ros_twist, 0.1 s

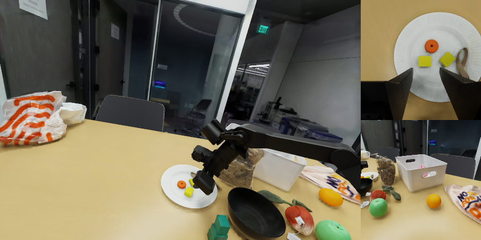R 411 383 75, 21 33 -92, 85 -53 1, 46. Camera 7 562 431, 93 -16 -32, -11 -98 19

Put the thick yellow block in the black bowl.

twist: {linear: {x: 0.021, y: 0.027, z: -0.120}, angular: {x: -0.07, y: 0.05, z: 0.02}}
gripper: {position: 0.047}
